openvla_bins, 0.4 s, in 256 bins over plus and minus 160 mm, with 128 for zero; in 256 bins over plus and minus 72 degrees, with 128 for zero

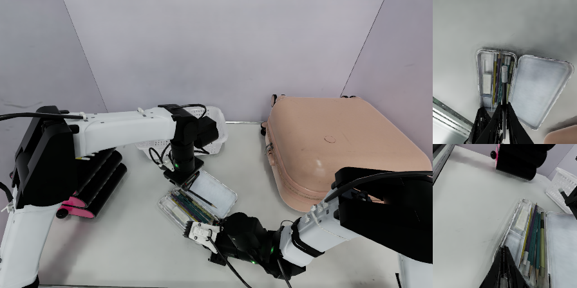R -50 262 573, -80 10 59, 26 -83 49, 0. L -93 131 620, -4 75 66, 58 -52 63, 5. Camera 601, 2 -75 -66

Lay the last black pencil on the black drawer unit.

128 128 128 128 128 128 0 113 100 99 131 139 134 0
